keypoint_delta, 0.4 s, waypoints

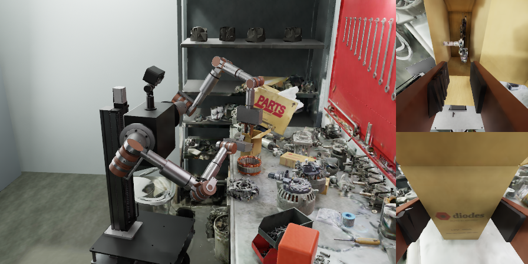R 281 761 1880, 60 26 76, 79 0 -62, 68. L 293 690 1890, 1 100 0, 80 -1 -60, 24. Base. Camera 848, 0 34 94, 100 0 0

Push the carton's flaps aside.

R500500500505500496496500503 L502516508505500495498501501 B500500500
